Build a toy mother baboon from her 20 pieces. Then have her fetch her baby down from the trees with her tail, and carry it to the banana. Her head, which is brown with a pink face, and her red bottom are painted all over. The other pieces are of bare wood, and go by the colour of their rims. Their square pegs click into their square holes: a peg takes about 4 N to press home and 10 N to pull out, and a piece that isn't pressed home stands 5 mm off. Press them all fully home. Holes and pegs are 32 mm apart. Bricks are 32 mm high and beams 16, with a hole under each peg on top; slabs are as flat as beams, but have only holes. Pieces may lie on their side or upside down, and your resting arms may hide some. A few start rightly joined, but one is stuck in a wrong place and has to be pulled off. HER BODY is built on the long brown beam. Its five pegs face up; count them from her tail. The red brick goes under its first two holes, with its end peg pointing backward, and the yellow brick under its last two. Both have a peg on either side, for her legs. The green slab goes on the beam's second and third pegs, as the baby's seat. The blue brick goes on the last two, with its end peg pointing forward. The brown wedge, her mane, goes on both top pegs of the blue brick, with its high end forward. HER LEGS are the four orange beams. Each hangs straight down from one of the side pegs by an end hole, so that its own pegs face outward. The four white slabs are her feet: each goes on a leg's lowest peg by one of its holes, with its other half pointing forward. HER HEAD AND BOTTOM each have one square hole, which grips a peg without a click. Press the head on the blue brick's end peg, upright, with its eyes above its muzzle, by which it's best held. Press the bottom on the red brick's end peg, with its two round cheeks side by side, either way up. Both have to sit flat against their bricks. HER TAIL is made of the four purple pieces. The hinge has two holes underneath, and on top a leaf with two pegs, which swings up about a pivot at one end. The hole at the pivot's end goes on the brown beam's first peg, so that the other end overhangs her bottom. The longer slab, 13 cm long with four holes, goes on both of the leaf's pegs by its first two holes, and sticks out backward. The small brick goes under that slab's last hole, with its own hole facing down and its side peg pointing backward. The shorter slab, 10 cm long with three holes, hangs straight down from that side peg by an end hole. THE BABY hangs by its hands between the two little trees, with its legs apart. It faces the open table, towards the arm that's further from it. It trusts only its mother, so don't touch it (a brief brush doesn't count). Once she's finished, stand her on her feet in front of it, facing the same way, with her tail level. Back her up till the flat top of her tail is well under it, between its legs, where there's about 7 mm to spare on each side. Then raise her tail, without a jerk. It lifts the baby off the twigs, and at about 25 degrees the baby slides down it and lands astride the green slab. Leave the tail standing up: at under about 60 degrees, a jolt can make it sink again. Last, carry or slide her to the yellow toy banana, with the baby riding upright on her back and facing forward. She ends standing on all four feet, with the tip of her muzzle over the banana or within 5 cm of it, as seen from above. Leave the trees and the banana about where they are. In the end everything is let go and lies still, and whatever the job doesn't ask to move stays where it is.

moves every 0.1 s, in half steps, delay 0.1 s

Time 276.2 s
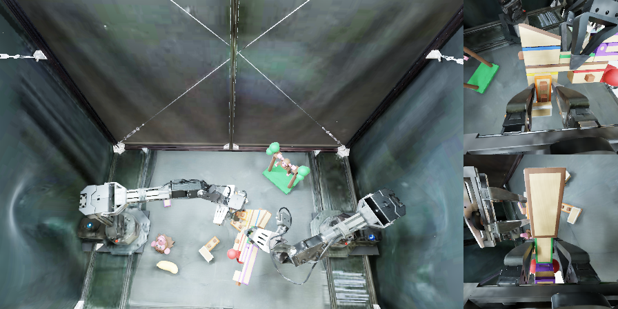C563 R514754298449572547569567473031 L513758311569567472464498407030

R498498501 L501502496
R498498501 L501502496
R498498501 L501504496
R498498501 L501502496
L501504496
L501504496
R502502499502500499490 L500500500
R505508497501500496490 L499498504500500500490
R505508495 L498496508
R507512496 L500494508501498498490
